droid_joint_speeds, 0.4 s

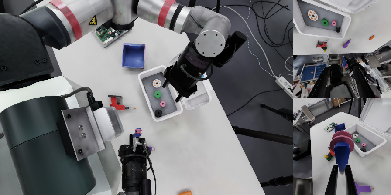R joints 17 -53 36 -135 -49 26 -119, 112 -56 198, 28 77 -57, 83 -49 -26, 15. L joints -80 40 -50 -80 102 97 24, 309 44 319, -48 -28 -83, 24 -95 18, 58. Camera 182 -23 918, 6 14 -99, 91 -40 0

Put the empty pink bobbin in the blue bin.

[0.00, 0.00, 0.00, 0.00, 0.00, 0.00, 0.00, 1.00, 0.28, -0.09, 0.05, 0.12, 0.21, -0.03, -0.02, 0.33]
